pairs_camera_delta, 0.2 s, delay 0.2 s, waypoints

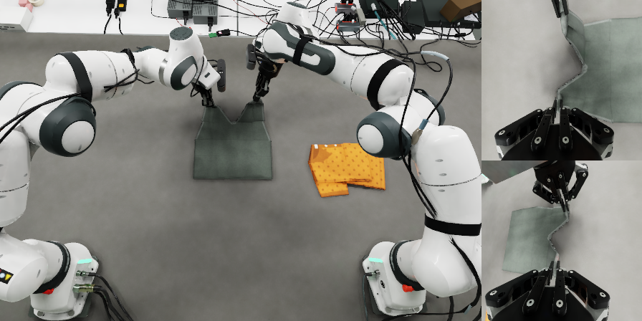R 61 -244 1120, -31 65 69, -3 -74 67, 11. L -121 -232 1161, 15 41 90, 3 91 -42, 11. Camera 1023, 3 -39 -92

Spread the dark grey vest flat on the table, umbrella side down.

R: position x=-7 y=+2 z=+11 rotation rx=+0.4 ry=+0.8 rz=-0.3 grip=-11 | L: position x=+0 y=-7 z=+21 rotation rx=+0.8 ry=+0.3 rz=+1.6 grip=-11
